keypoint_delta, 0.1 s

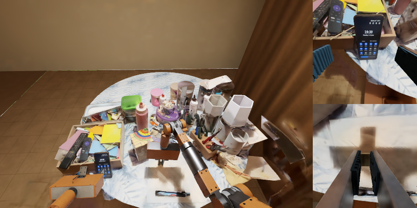R 17 791 381, -8 100 -3, 100 8 -2, 11. L -299 682 282, -3 70 71, 100 0 5, 88. Base. Camera 852, -1 68 73, 100 1 0

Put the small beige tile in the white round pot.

R555477511495497498472498500 L500500500 B500500500
